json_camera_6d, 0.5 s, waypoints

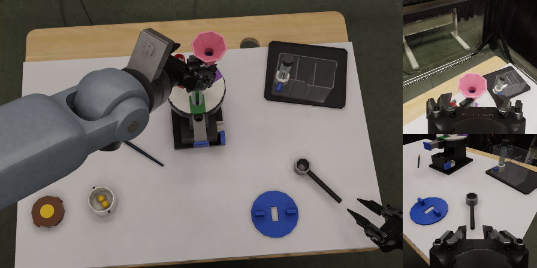R 320 151 1090, -53 -35 77, 74 -64 21, 29. L -9 -141 953, 37 -35 86, 85 50 -17, 77. Camera 1147, 0 -32 -95
{"right": {"position": [0.320, 0.151, 1.090], "rotation": [-0.418, -0.684, -0.598, 0.739, -0.639, 0.214], "gripper": 0.029}, "left": {"position": [-0.009, -0.141, 0.953], "rotation": [0.371, -0.796, -0.478, 0.851, 0.498, -0.167], "gripper": 0.077}}

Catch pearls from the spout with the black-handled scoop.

{"right": {"position": [0.320, 0.155, 1.092], "rotation": [-0.417, -0.686, -0.597, 0.740, -0.637, 0.215], "gripper": 0.028}, "left": {"position": [-0.007, -0.143, 0.951], "rotation": [0.368, -0.793, -0.486, 0.850, 0.499, -0.169], "gripper": 0.077}}
